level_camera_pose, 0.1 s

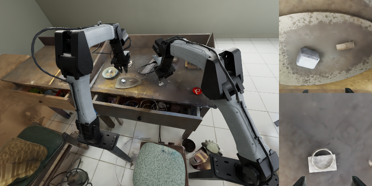R 81 503 497, -9 98 18, 93 2 36, 35. L -154 454 538, 0 100 0, 99 0 -15, 29. Camera 559, -10 79 61, 99 12 0
R520626374491598518593502536035 L461613384500600500599500485029

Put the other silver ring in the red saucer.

R520626374490598518593503536036 L463615383500600498599500485028
